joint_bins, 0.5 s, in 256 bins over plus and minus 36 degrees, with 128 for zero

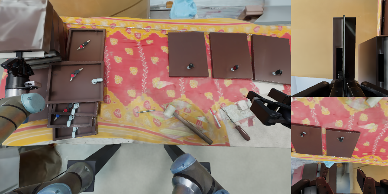R joints 45 -134 120 -108 -60 -41, 394 -346 427, 68 4 -73, -9 100 -3, 56. L joints 102 -77 121 -48 96 92, 612 566 225, 99 10 5, 5 5 -100, 5. Camera 325 -34 730, 19 0 -98, 2 -100 0

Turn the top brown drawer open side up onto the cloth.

130 118 148 93 145 135 161 124 117 129 139 132 128 0
